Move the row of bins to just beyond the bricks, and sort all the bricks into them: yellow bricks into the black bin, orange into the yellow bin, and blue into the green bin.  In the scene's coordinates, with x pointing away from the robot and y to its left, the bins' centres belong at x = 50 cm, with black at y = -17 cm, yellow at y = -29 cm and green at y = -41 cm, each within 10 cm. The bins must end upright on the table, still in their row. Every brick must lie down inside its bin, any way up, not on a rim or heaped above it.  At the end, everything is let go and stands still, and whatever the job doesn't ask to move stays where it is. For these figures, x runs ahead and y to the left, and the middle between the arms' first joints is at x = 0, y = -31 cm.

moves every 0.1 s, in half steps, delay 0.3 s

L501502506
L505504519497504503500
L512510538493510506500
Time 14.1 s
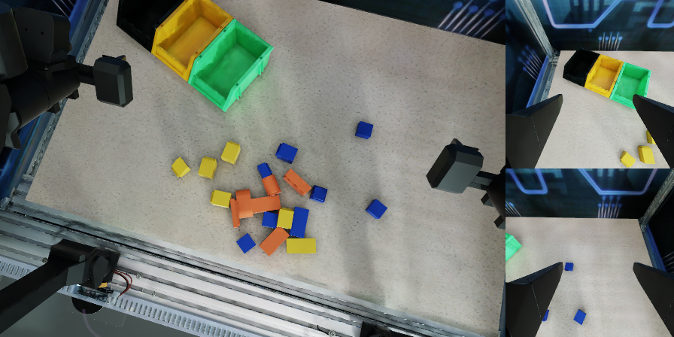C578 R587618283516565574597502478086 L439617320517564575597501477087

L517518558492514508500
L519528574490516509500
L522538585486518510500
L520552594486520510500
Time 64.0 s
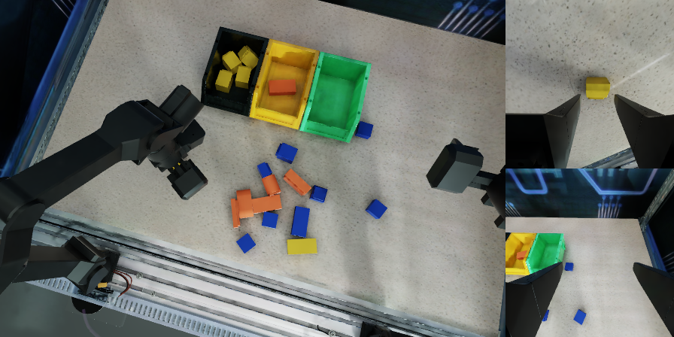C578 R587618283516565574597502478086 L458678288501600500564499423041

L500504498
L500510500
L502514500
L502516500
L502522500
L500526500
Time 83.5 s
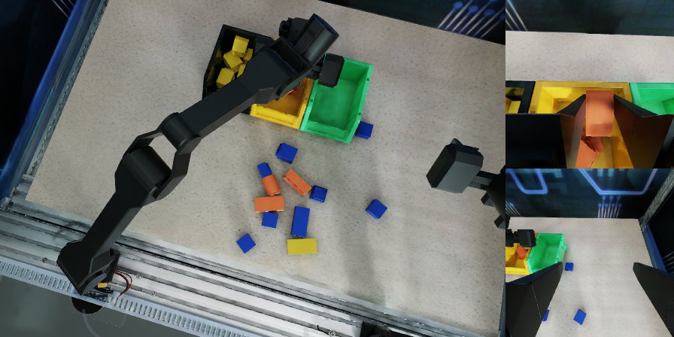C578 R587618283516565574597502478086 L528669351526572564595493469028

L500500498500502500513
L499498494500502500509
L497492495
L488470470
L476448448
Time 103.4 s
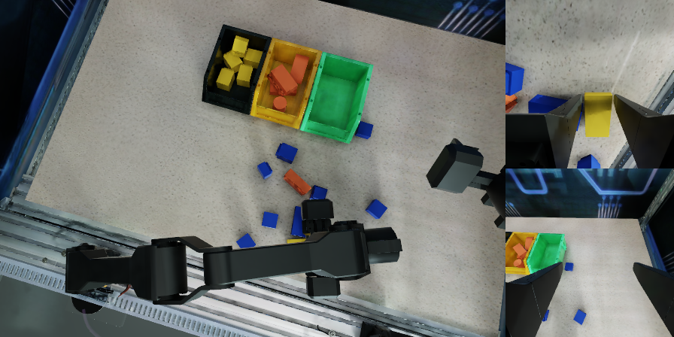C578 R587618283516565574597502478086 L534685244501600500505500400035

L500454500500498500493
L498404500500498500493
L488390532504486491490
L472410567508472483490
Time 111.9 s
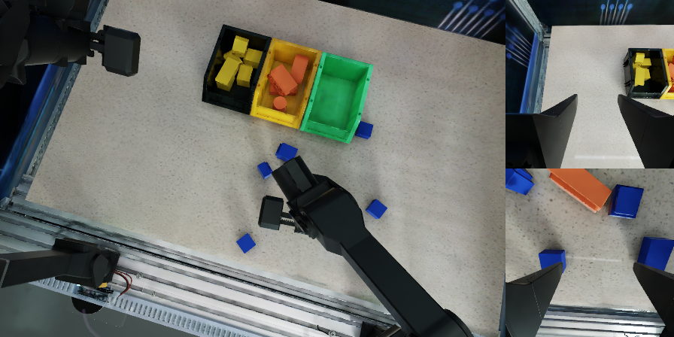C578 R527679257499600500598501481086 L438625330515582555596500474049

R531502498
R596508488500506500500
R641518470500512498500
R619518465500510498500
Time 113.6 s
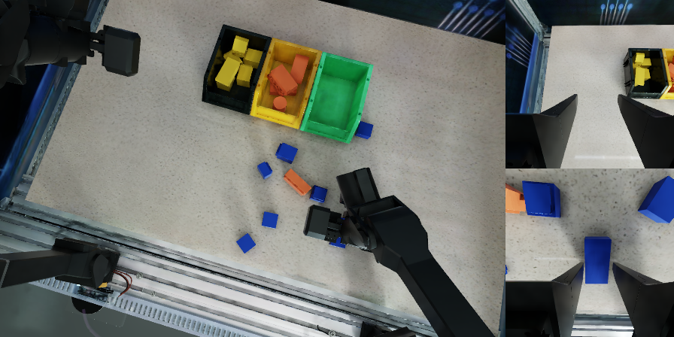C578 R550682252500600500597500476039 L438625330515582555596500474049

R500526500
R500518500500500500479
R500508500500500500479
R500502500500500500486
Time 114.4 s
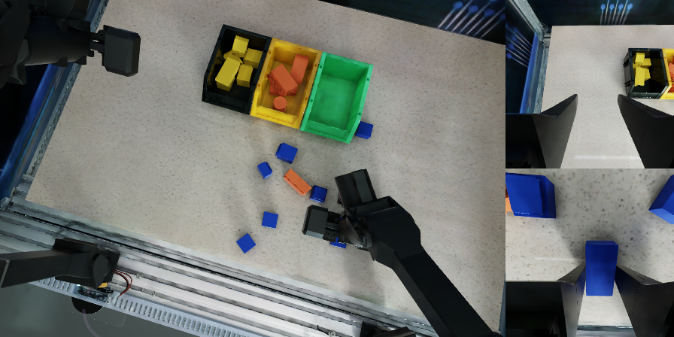C578 R550687252499600500597501476029 L438625330515582555596500474049

R501434574514468497490
R501440584516460498490
R503442584514460497504
R502444586515462496500
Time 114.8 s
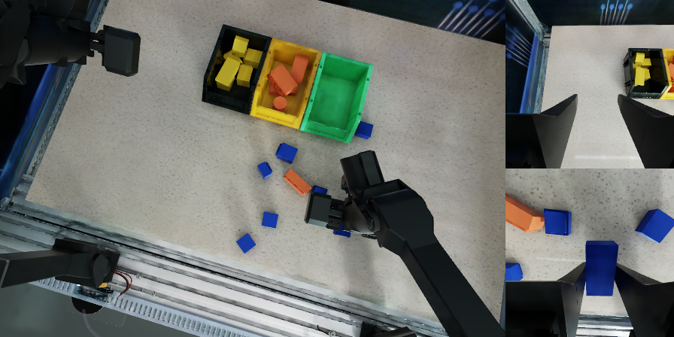C578 R549676260499600503598501482028 L438625330515582555596500474049

R502442586515462496500
R501444584515462496490
R502444586515460496490
R500444587515460496504
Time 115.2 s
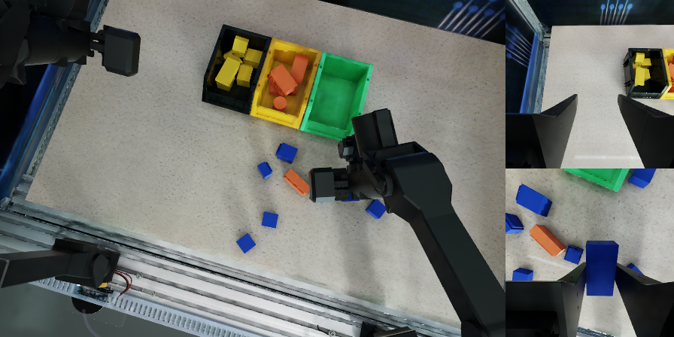C578 R550665278498599513600500510028 L438625330515582555596500474049

R500444587515460496500
R499466552510478498500
R500490516502492500500
hold
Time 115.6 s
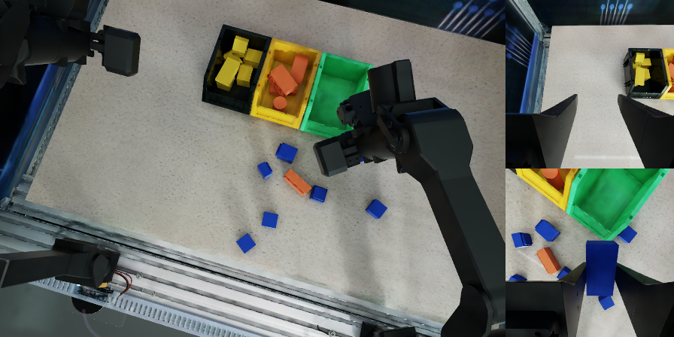C578 R550654296496597523593496536028 L438625330515582555596500474049

R500502500500500500490
hold
R500502500500500500504
hold
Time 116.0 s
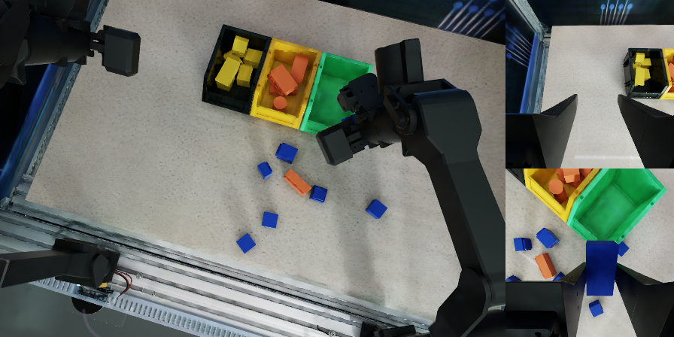C578 R550651300494597525590495542028 L438625330515582555596500474049

hold
R499504511500496500500
R495516538504488501500
R495536576508474500490
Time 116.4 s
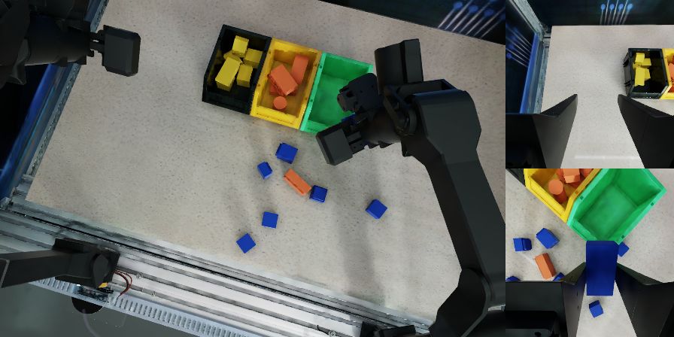C578 R550651300494597525590495542028 L438625330515582555596500474049

R496556604512464499504
R496570619515456496500
R498582622517452496500
R503586615517454496500
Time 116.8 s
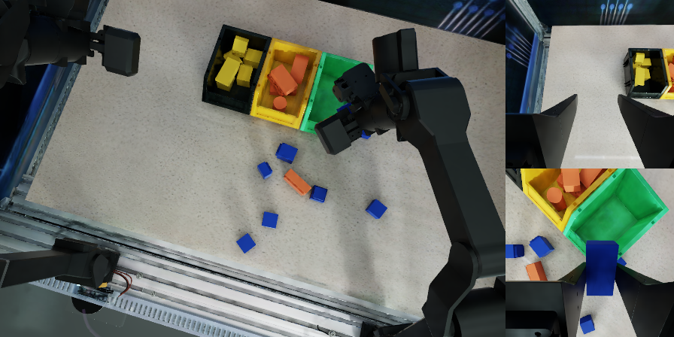C578 R549657310491596528585493553028 L438625330515582555596500474049

R504582596517460496490
R506568571515468496490
R505542544510480498504
R501518518504492499500
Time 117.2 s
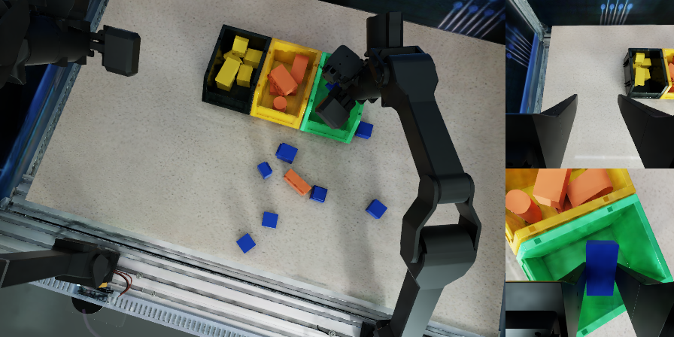C578 R549674333482592534564485575028 L438625330515582555596500474049

R501502504
hold
R502500500500500500490
hold
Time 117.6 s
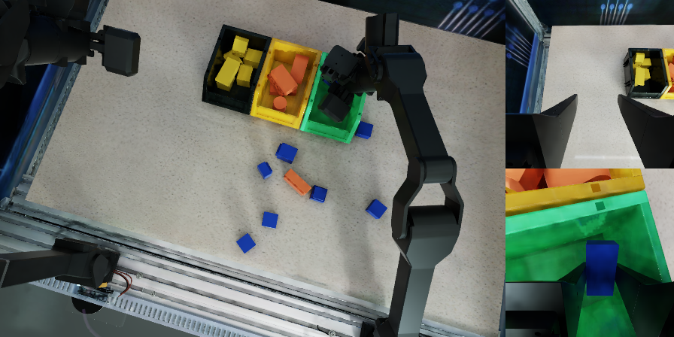C578 R550682340479591537555480581028 L438625330515582555596500474049

R500498500500500500504
hold
hold
hold
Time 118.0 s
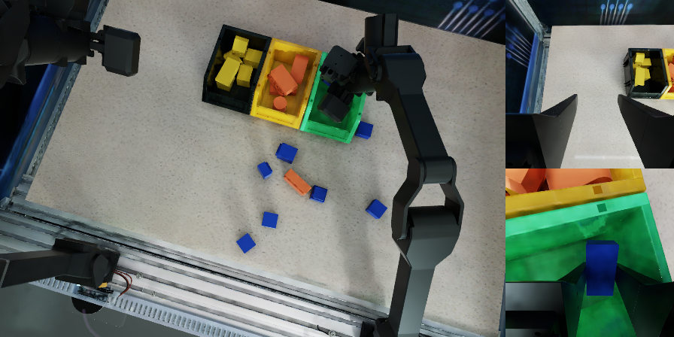C578 R550682340479591537555480581028 L438625330515582555596500474049

hold
R500502500500500500490
hold
R500500500500500500504
hold
R500500500500500500514
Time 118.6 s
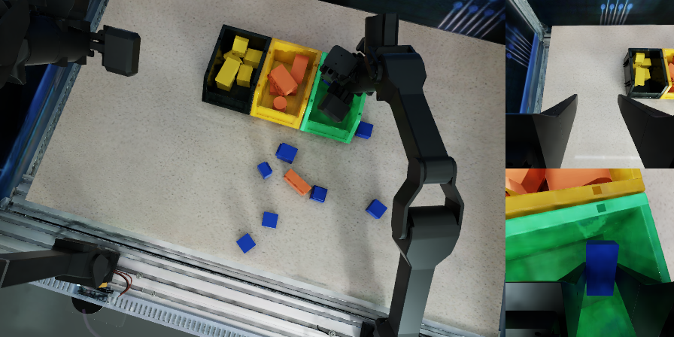C578 R550681340479591537555480581028 L438625330515582555596500474049

R500498500500500500513
R500494500502500500509
R500490500
R500456500506500500500
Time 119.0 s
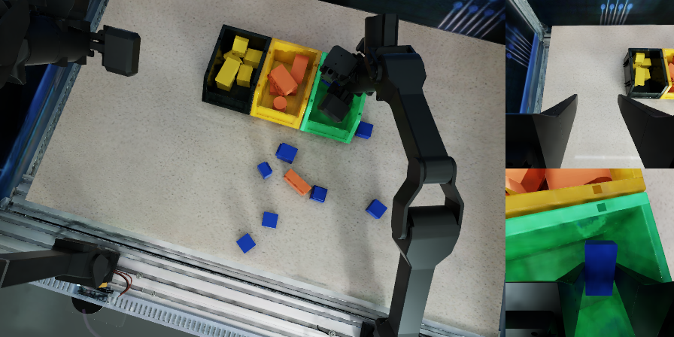C578 R550682340479591537555480581035 L438625330515582555596500474049

R500422502511500501500
R493410479512516499500
R482418453509532496500
R487458464503524497500
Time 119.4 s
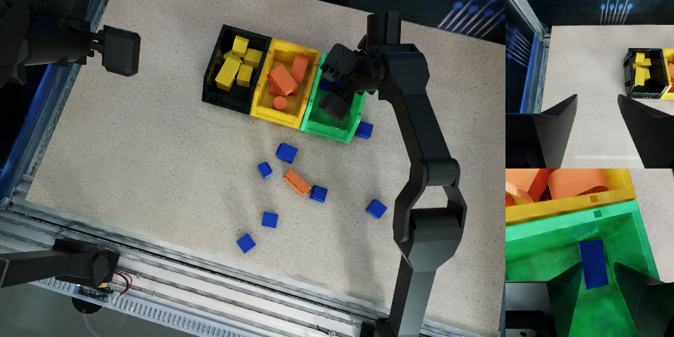C578 R550676340479590539555478581039 L438625330515582555596500474049

R495486489502508500500
hold
hold
hold
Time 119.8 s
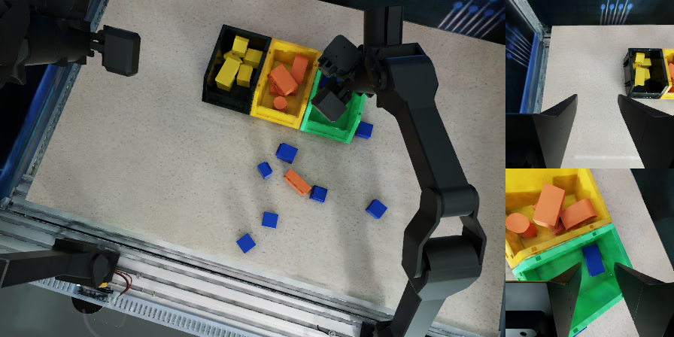C578 R547663335487587547565472571039 L438625330515582555596500474049

hold
hold
R505464478
R510428458
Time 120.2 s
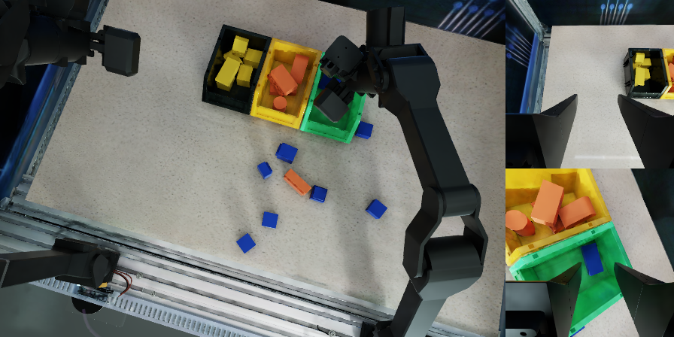C578 R548663335487587547564472571039 L438625330515582555596500474049

R497414449501512498500
R483420451501522498500
R484458471500516500500
R498486492
hold
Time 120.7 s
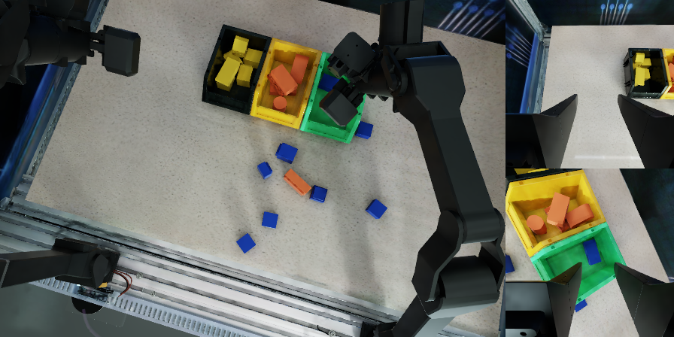C578 R548650328489587548568471568039 L438625330515582555596500474049

hold
hold
hold
R491512490496500499500
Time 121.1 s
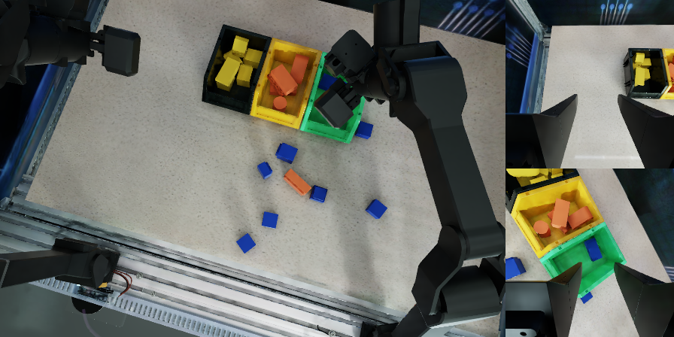C578 R547646326492587548571471564039 L438625330515582555596500474049

R468542463484500500500
R438578427471498501500
R423604392459498500500
R423614363451498496500
R436608349452500492500
R454594353458500490500
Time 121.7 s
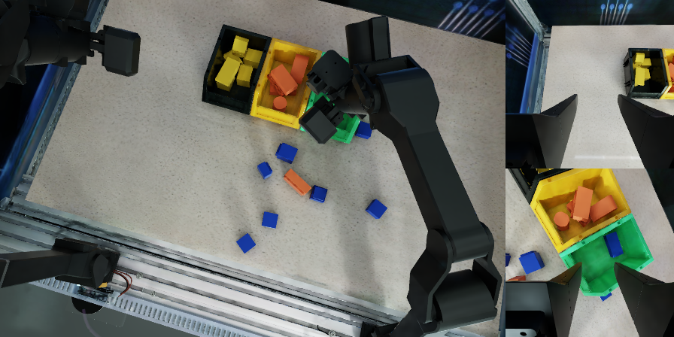C578 R539656315491593536570480568039 L438625330515582555596500474049

R472570377466500490500
R488540422479500491500
R496514468493500496500
R499502494
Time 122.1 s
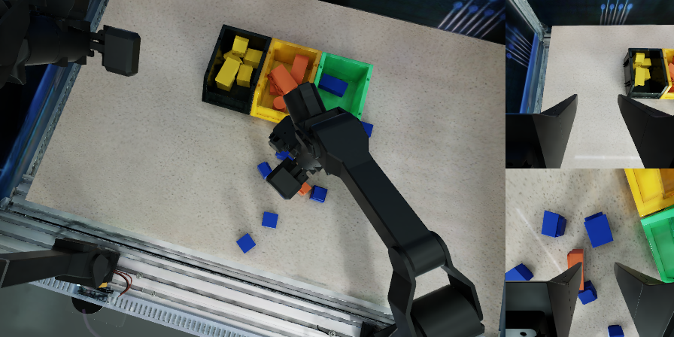C578 R527676286497600506570498572039 L438625330515582555596500474049

hold
hold
hold
hold
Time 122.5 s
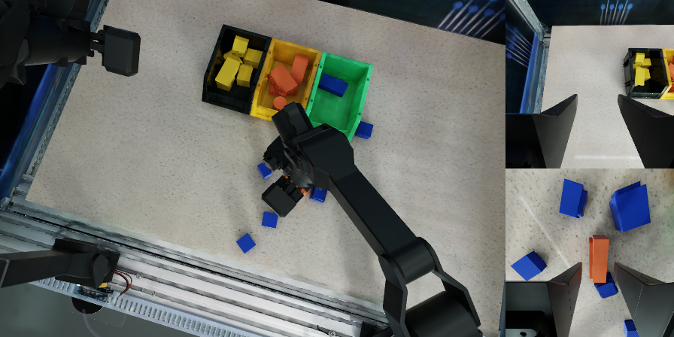C578 R526679279500600500569500572039 L438625330515582555596500474049

R500512500
R500524502
R502530501
R500528502
R500518500498500499474
R500508500500500498474
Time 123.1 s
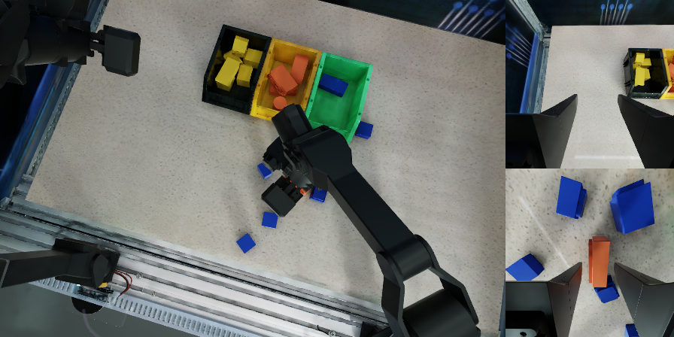C578 R526682280500600500569500572039 L438625330515582555596500474049

R500502500500500500485
R501502498500500500495
R498468515500500500495
R496438532500500500495
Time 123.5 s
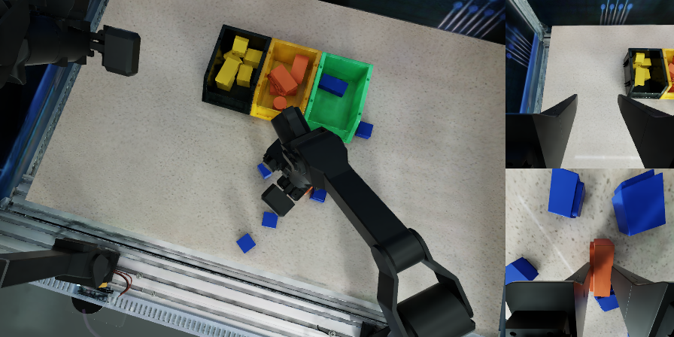C578 R526685280500600500569500572019 L438625330515582555596500474049

R490418556514488497505
R488422567525478492500
R487424578530472490500
R487426578530474490500
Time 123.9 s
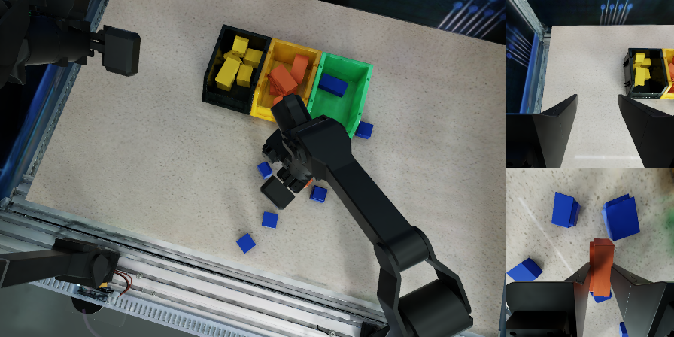C578 R525677284500600501569499572019 L438625330515582555596500474049

R487426578530474490500
R485428578530472490500
R492456548519484493500
R498484515506494499500
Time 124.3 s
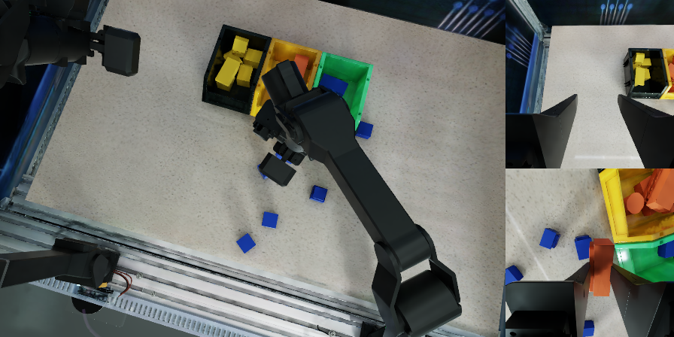C578 R523663300504598521554480582019 L438625330515582555596500474049

hold
hold
hold
hold
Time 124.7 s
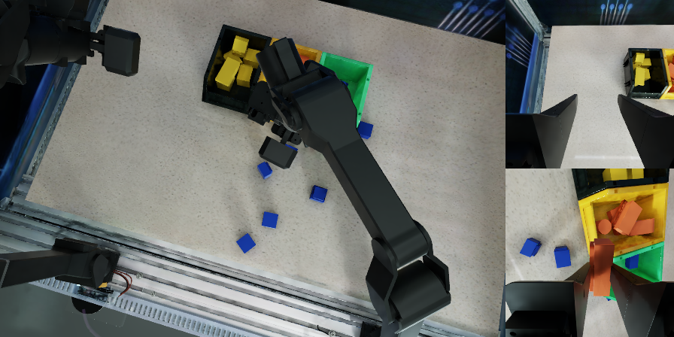C578 R521656308505595532545469584019 L438625330515582555596500474049

hold
R493514529503494503500
R481546587510478514500
R474568633518464520500
R482558614519468516500
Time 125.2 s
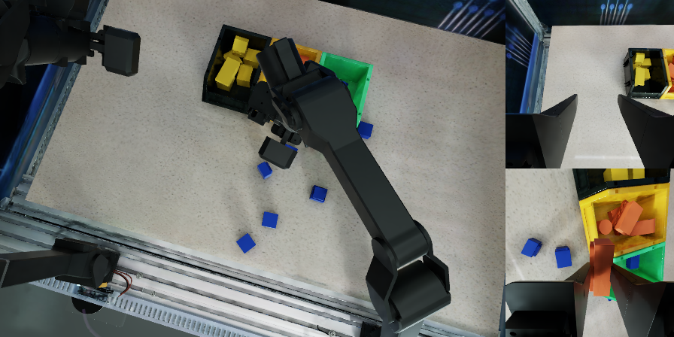C578 R521656309504595532544470584019 L438625330515582555596500474049

R491528554510484508500
R495502514
hold
R500496502
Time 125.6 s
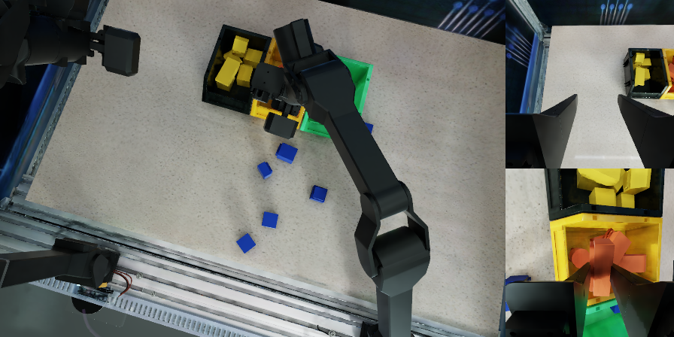C578 R518668328488591539532466589019 L438625330515582555596500474049

hold
hold
hold
R500500500500500500514
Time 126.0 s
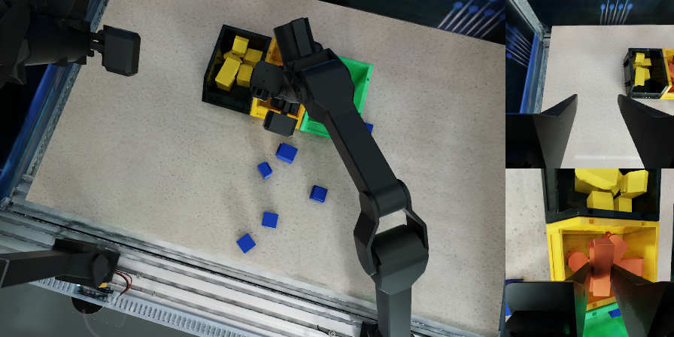C578 R517668329487591540531465589019 L438625330515582555596500474049

R502500500500500500513
R501494498500500500510
R500492494
R506460482
R510432468
R505428453495514505507
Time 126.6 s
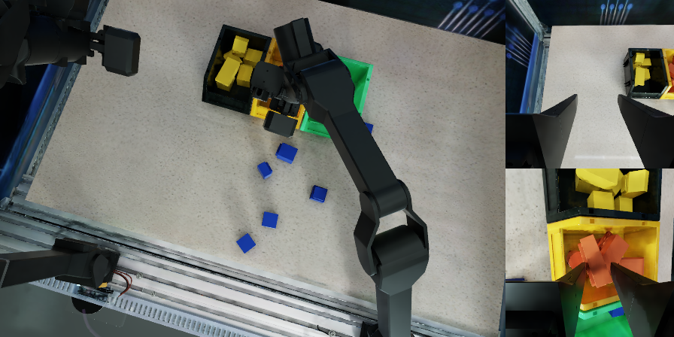C578 R517667329487591540531466589030 L438625330515582555596500474049

R495436448493530512507
R485450442489538515506
R484454438490538517500
R488474462492522510500
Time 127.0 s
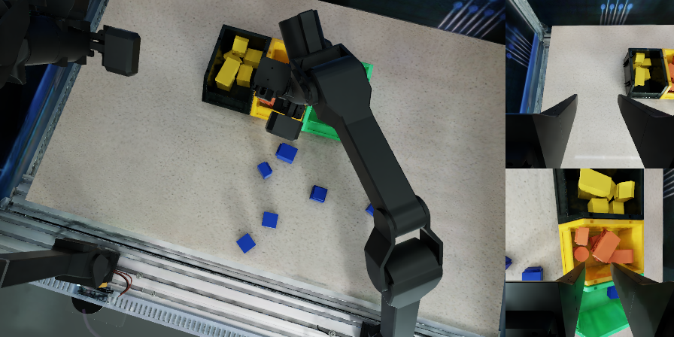C578 R518655322487591539537468587032 L438625330515582555596500474049

R497492486497508503500
R502498501
hold
hold
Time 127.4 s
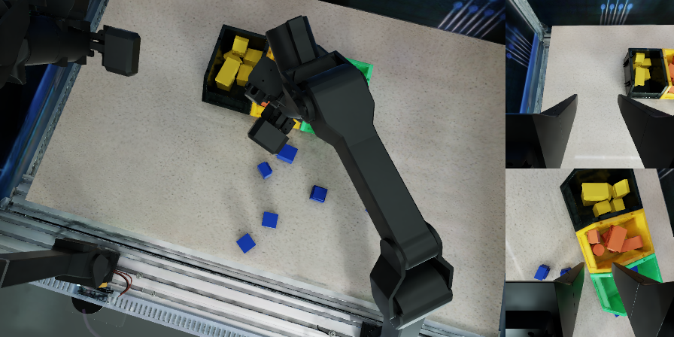C578 R515647313487592537557477579033 L438625330515582555596500474049

hold
hold
R497508495498502500500
R490532484490510502500
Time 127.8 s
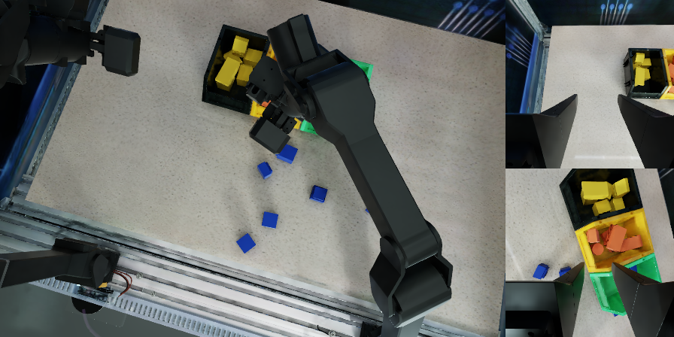C578 R515647313487592536557477579033 L438625330515582555596500474049

R479560466478518504500
R472578449470528504500
R473592435466534503500
R475596426465538499500
R480592423466536496500
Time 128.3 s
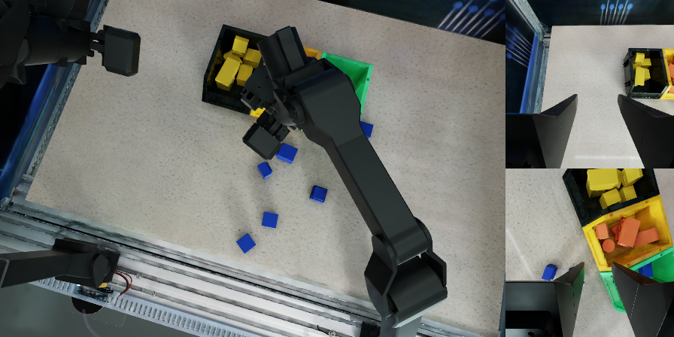C578 R513655308490595529564484575033 L438625330515582555596500474049

R486578429471534493500
R493560440478528493500
R497536464486518495500
R500514484495508497500
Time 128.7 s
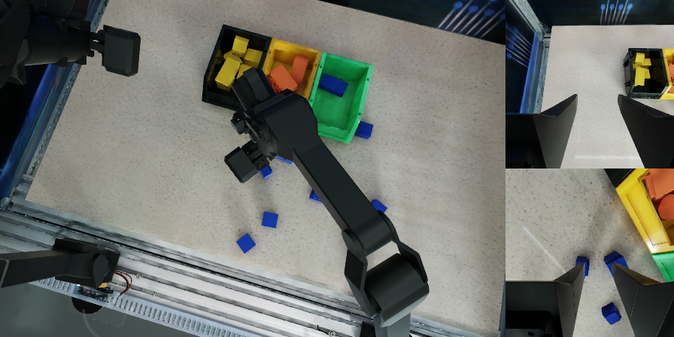C578 R508673293496600508581498559033 L438625330515582555596500474049

hold
hold
hold
hold
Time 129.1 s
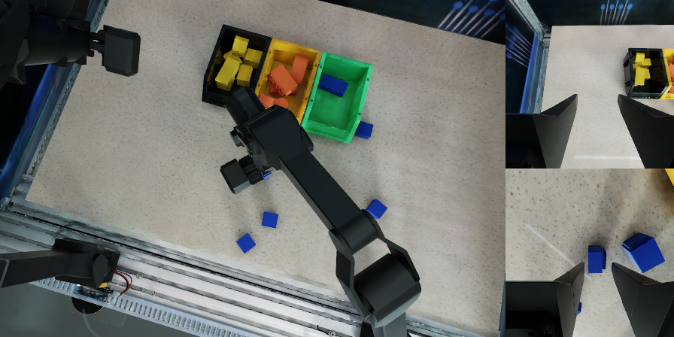C578 R508679287500600500587500550033 L438625330515582555596500474049

R499510502
R499524504500498500500
R499530502
R502532500
R500520498500498500480
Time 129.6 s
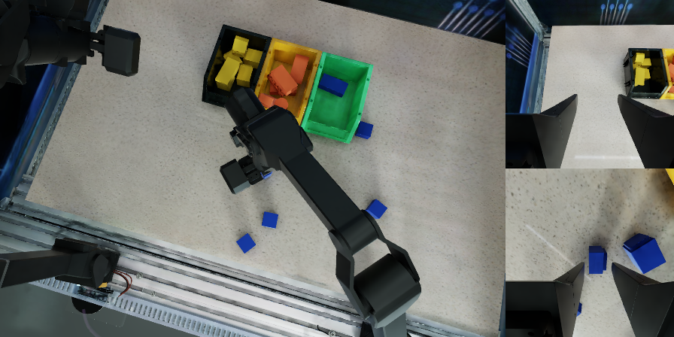C578 R508680287500600500587500550033 L438625330515582555596500474049

R500510498500498500480
R500502500500500500486
R502502500500500500493
R513468511500500500493
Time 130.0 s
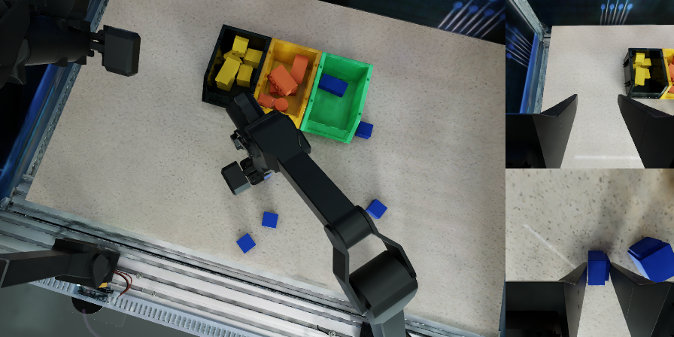C578 R508685287500600500586500551024 L438625330515582555596500474049

R526438522500500500493
R548422543511490493490
R564424558521478484490
R571430566526472481490
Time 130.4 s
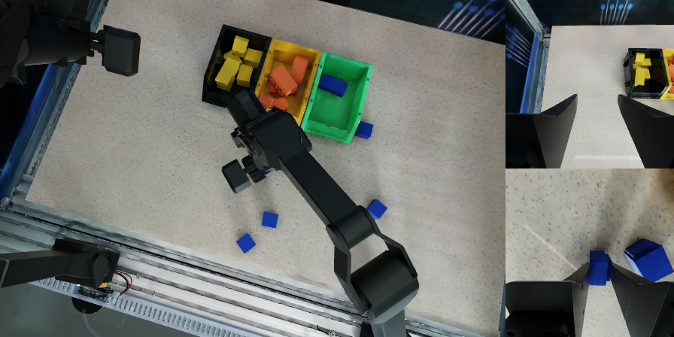C578 R509681289500600501586500551020 L438625330515582555596500474049

R573434566526472481504
R573434568526472481500
R574434570524472481500
R546460542515484488500
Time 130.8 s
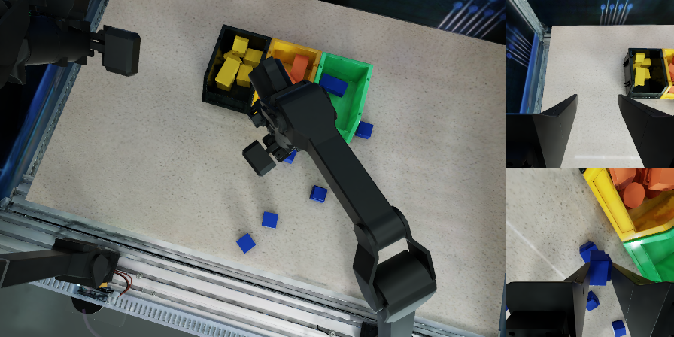C578 R521667300507599514577486562020 L438625330515582555596500474049

R516486512505494497500
R498502499
hold
hold
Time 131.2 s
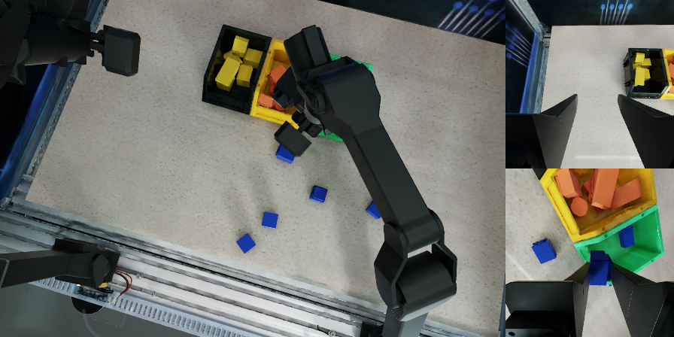C578 R533657311513595529565470570020 L438625330515582555596500474049

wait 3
R511514512499498496500
R538548544498490492500
R578590577497484486500
R603614587496480483500
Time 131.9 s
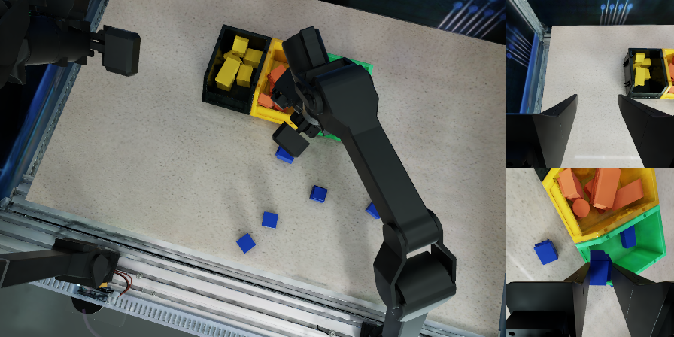C578 R533657311513595528565471570020 L438625330515582555596500474049

R601610573496480483500
R574576545497486486500
R532532519499494494500
R505504505
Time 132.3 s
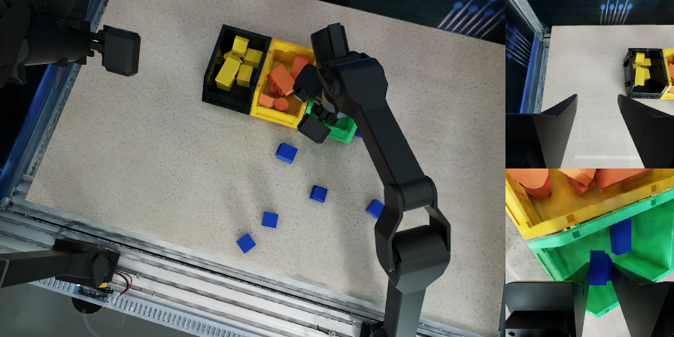C578 R548675324518595527554467578020 L438625330515582555596500474049

hold
hold
hold
hold
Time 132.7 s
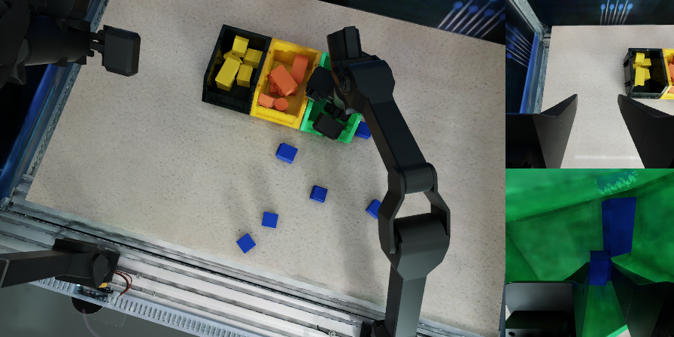C578 R555682328520594527549466580020 L438625330515582555596500474049

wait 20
R500500498500500500514
R498498499500498500513
R500496498500500500509
R500492498
R490460486
R483428475
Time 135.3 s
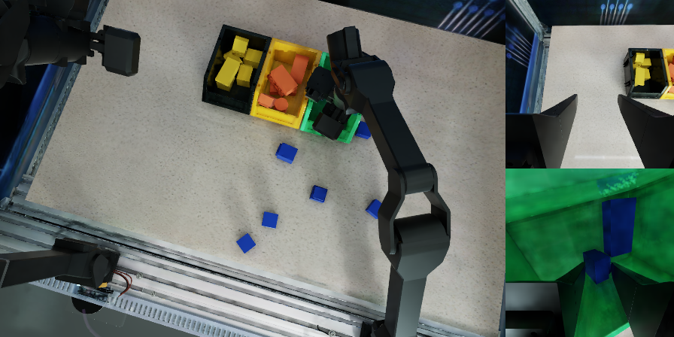C578 R555682328520594527549466580031 L438625330515582555596500474049

R469422467503490514514
R457432462506480525514
R449448455504474532510
R445452454504474532500
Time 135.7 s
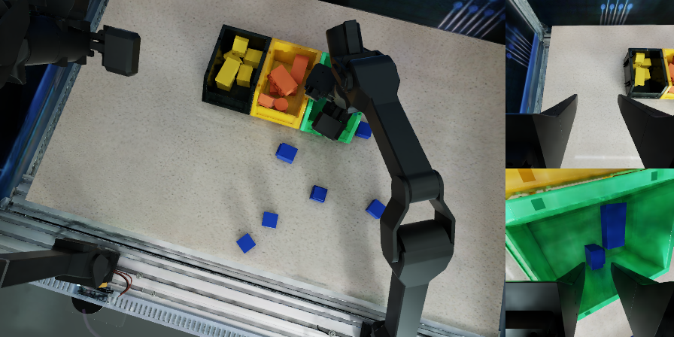C578 R552672325519594528549466581033 L438625330515582555596500474049

R464472472503484520500
R487492491502494508500
hold
hold
